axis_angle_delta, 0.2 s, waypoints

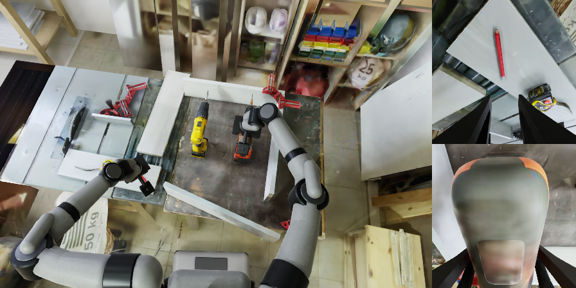R 567 -127 192, 21 -8 -98, 18 98 -4, 59. L 416 306 120, 23 17 -96, -62 79 -1, 28. Camera 43 -3 1172, 43 0 -90, 2 -100 2

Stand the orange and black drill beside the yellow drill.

right position: 0.0 0.0 0.0; rotation: 0.31 -0.20 0.93 0.5; gripper: 8.8
left position: 0.0 0.0 0.0; rotation: -0.19 0.41 -0.89 0.8; gripper: 2.9
